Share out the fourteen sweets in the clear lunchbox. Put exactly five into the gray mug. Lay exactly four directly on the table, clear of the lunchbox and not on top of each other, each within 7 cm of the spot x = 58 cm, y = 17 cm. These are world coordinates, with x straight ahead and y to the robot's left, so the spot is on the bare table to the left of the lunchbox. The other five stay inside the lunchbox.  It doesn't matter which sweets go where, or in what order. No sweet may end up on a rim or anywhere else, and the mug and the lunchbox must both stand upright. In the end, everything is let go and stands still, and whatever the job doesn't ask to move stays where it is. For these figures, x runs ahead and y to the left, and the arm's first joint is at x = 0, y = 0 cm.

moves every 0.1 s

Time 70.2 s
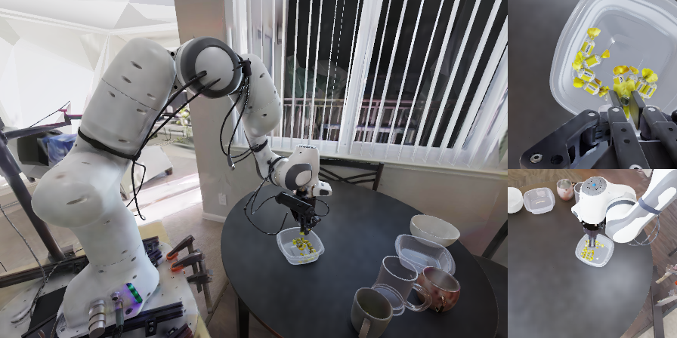C524 R552637409505600496438506578015e475493370

R484472496506496507490
R485487500502496505490
R486496503501496504490
R491499503500497503490
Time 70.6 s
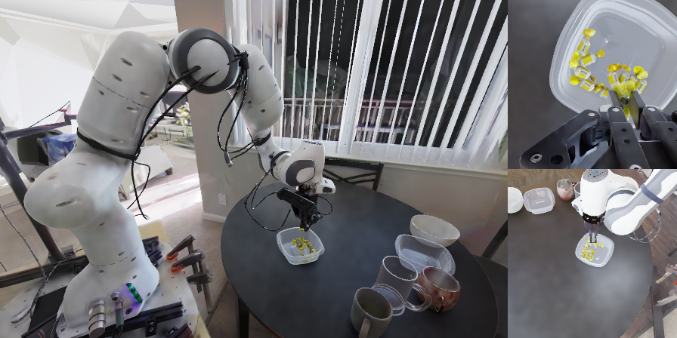C524 R551634409502600500437502578015e475491365

R496500502500497503490
R499502501500497503490
R499501501500497502490
R499499501500497502490
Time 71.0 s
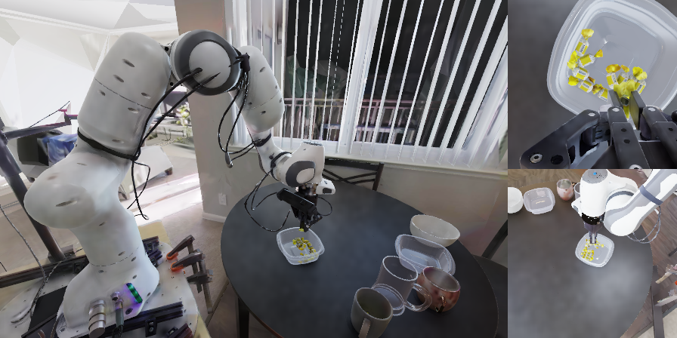C524 R551635409502600500437501578015e475491365

R499498501500497502490
R499497501500497502490
R499497501500498502490
R498497500500498502490
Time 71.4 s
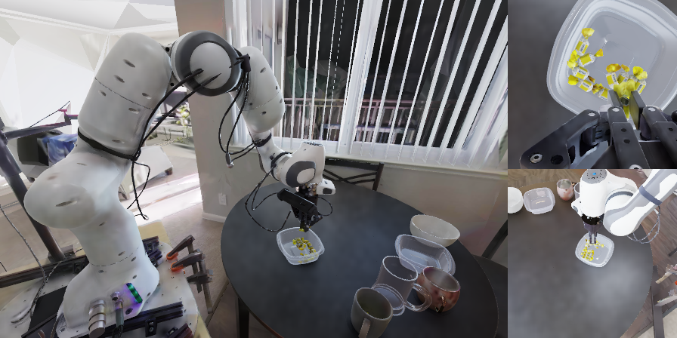C524 R551635410502600500437501577015e475492366

R498497500
R498497500
R499498499
R499499499
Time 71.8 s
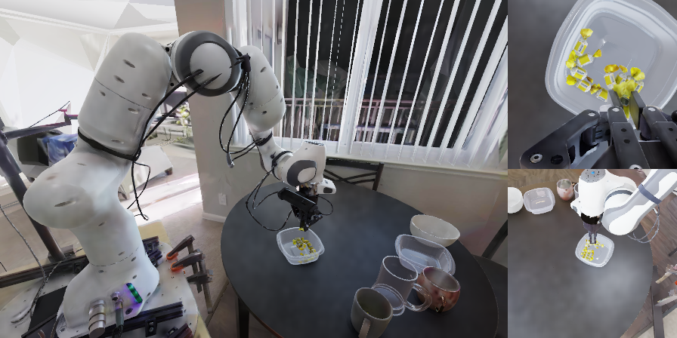C524 R551635410500600500436500577015e476492365

hold
hold
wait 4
R510498485499503501490e503501496
R536496447497510503490e511508485
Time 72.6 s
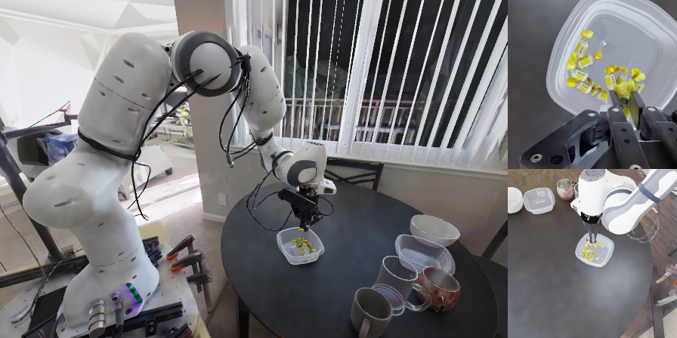C524 R551634408499600499437500578015e476492364

R565491394494520506490e521516470
R560493406495517505490e520516473
R567492376496522506490e526524464
R559492360496525508490e528530459
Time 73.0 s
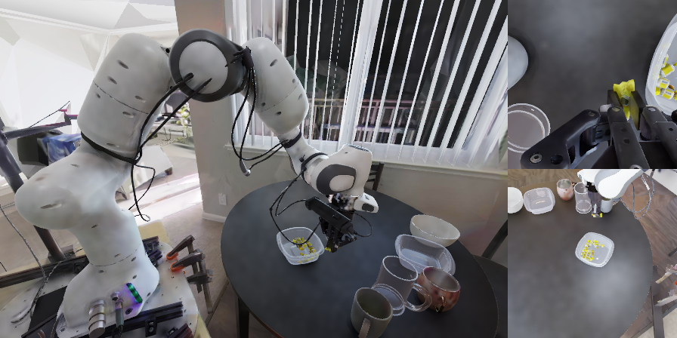C524 R568629374492600495455501589015e480494354

R543496396497519507490e523527471
R536495397498517506490e521528469
R524498426499513505490e517525478
R517501457499508503490e513520489
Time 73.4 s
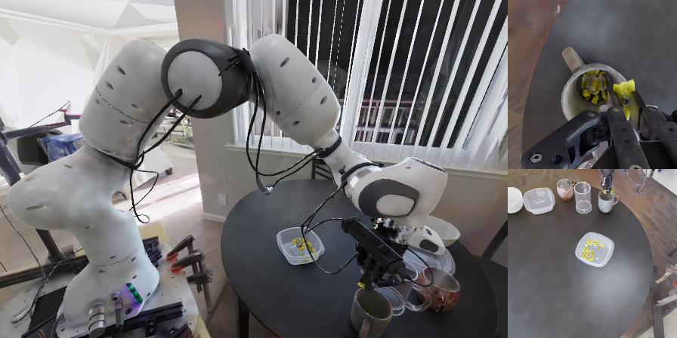C524 R577626341484599496472499596015e485499344

R512503482499504502490
R508505499
R506505504
R506505502
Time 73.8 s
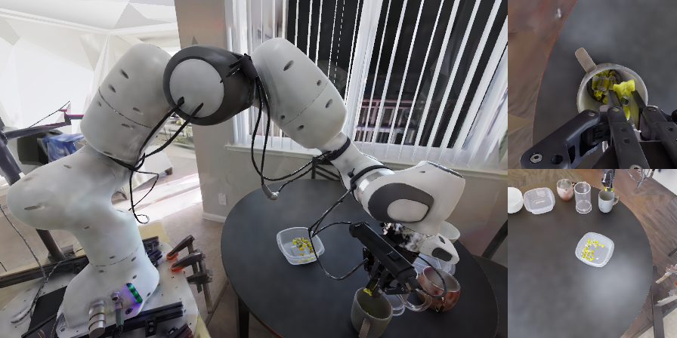C524 R579626339483598497474498597015e486501343

R505504500
R504503498
R503502497
R501501498
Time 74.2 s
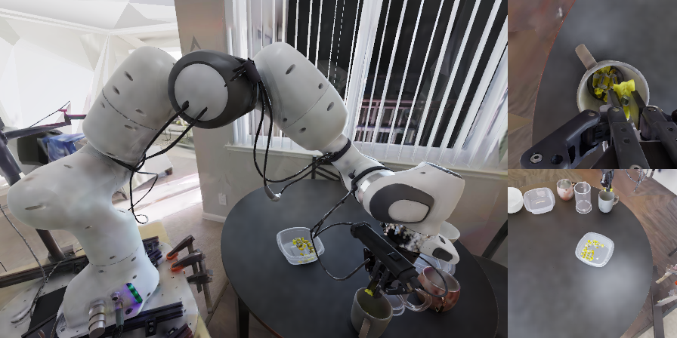C524 R580627339483598496474499597015e487502343

hold
hold
hold
hold
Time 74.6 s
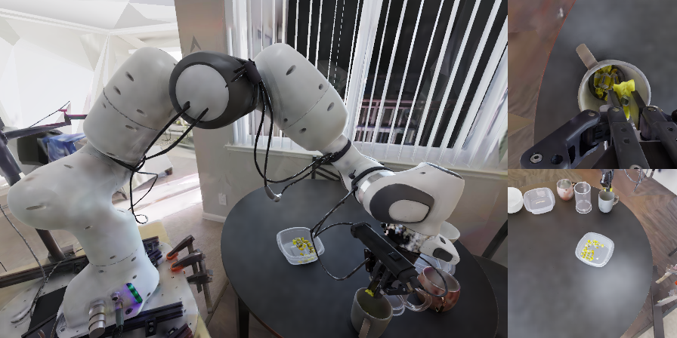C524 R580627339483598496475500597015e487503344

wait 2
R500514500
R501529500
R502529500
R505536501
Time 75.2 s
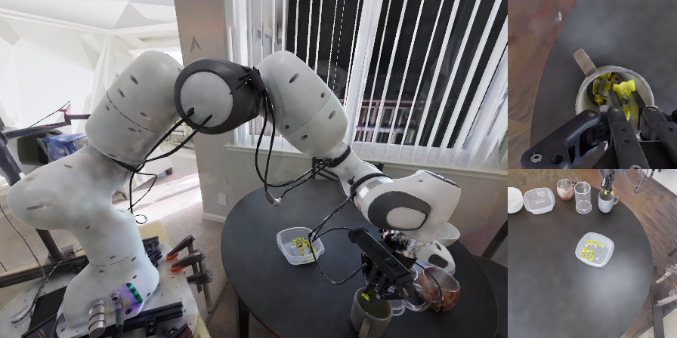C524 R578632339481598496475499597015e489505344

R509540501
R509538501499500497490
R508535500499500497490
R507526500500499497490
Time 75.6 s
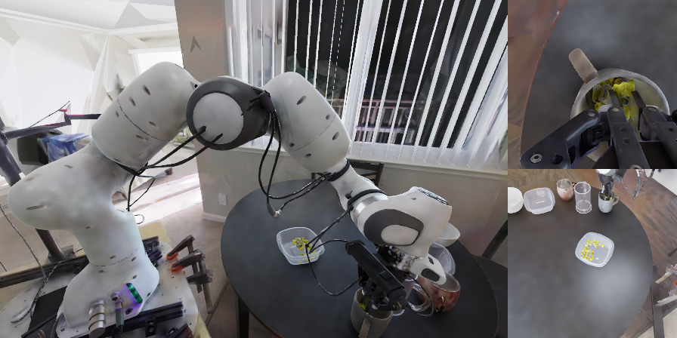C524 R578643339480598495475499597015e492511344

R507519499500499497490
R507510499500499497490
R507505499500499497490
R507503499500499497490
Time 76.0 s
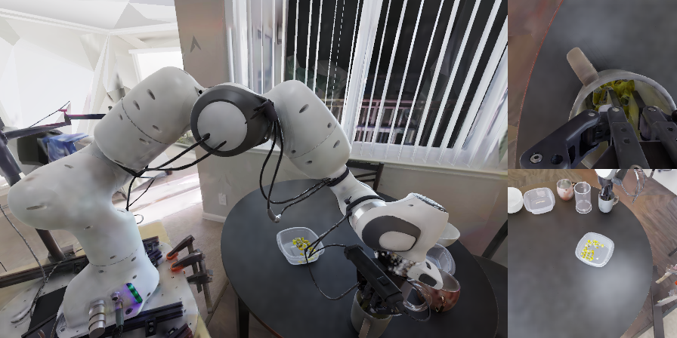C524 R578646339480598495475499597015e493513344

R507502499500499497490
R506503499500499497514
R504504499500499498507
R502503499500499499507
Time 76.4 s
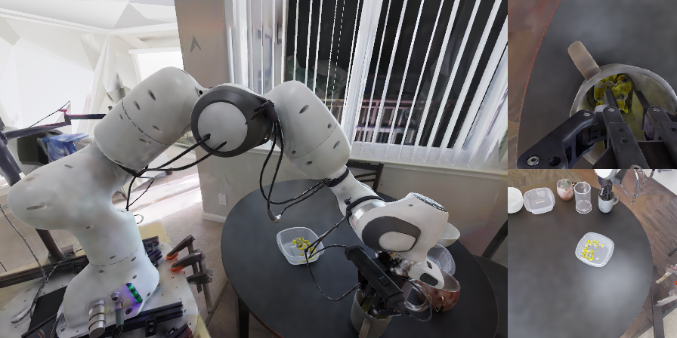C524 R580646339482598495475500597021e493514344

R501502499
R494498499
R488493499
R486479499
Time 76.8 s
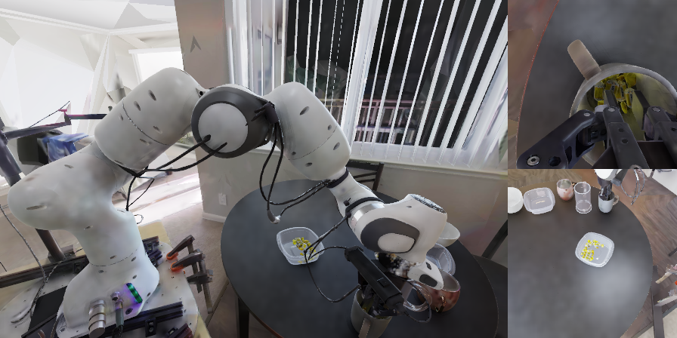C524 R580647339483598495475500597021e493513344

R485465500
R487443499
R488428499
R485440500
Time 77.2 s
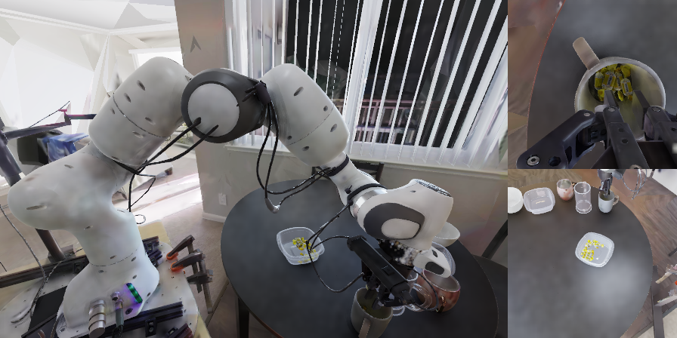C524 R581638339485599495475501597021e490508344

R482459500
R483481500500499503500
R485496500500499503500
R489502500500499503500
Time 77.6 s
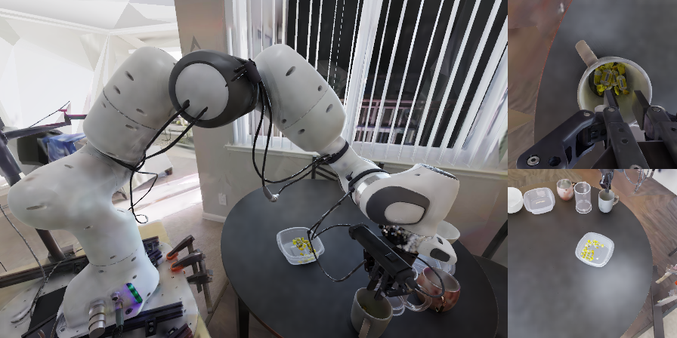C524 R581629339485599495475501597021e487502344

R494503500
R498503499
R498502499
hold
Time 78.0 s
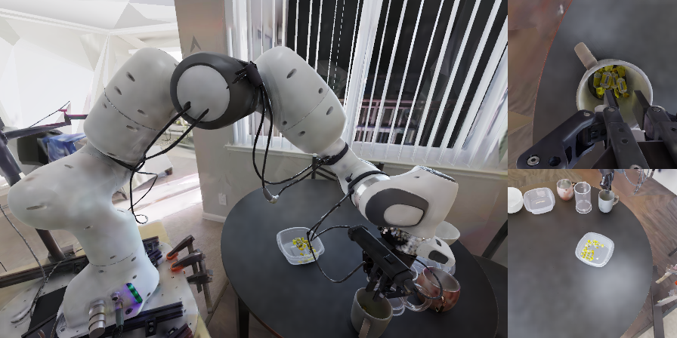C524 R580630339485599495475501597021e487503344

hold
R499498499
R498498499
R498498499
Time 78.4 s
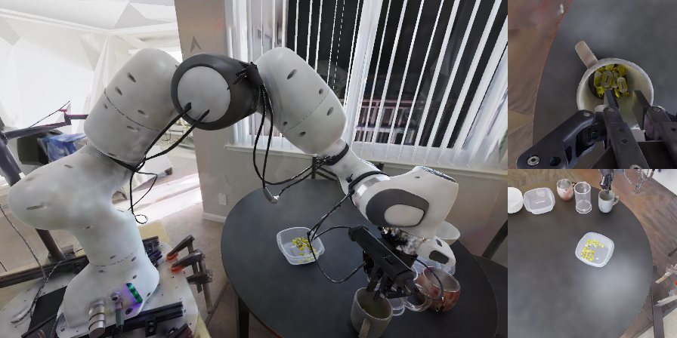C524 R580630339485599495475501597021e488503344

R497499500
R498499500
hold
hold
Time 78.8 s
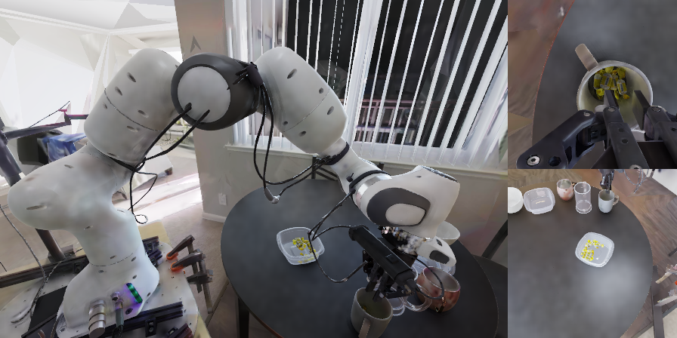C524 R580629339483598495474500597021e488503344

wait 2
R499501503500501500500e500500501
R498502510498502500500e500500505
R496504520497504500500e500500511
R494506534494507500500e500500518
R490508547492510500500e499500526
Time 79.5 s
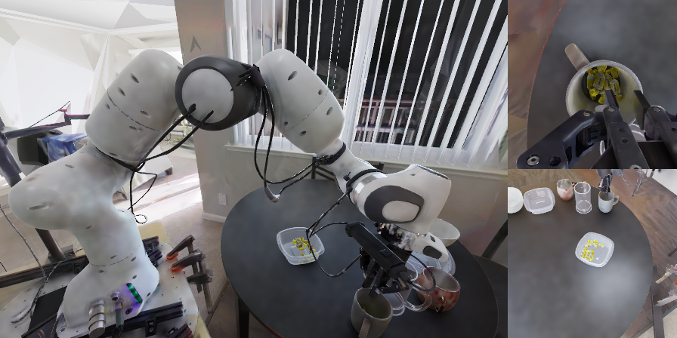C524 R579631344483598493477503597021e488504347

R486510557490513499500e497499532
R481511562489514498500e495498536
R477511564487515497500e493497538
R475511564487516496500e491496540
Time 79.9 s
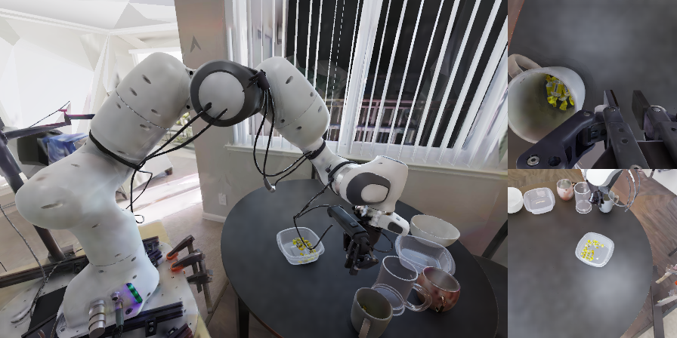C524 R574634364482597485489513598021e487505356

R473512563486517494500e489496540
R471512560487516492500e487495540
R470512556487516491500e485495538
R470511552489515490500e484494536
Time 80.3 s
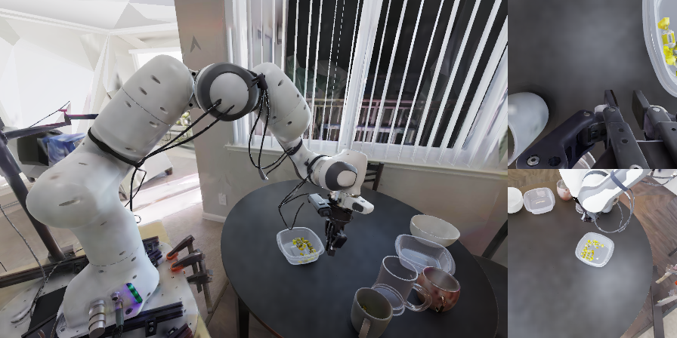C524 R565637384483595475503526596021e484505368

R472510547490514489500e484494533
R474509540492513489500e484494528
R478507532493511490500e485494523
R482505523495509491500e487494518
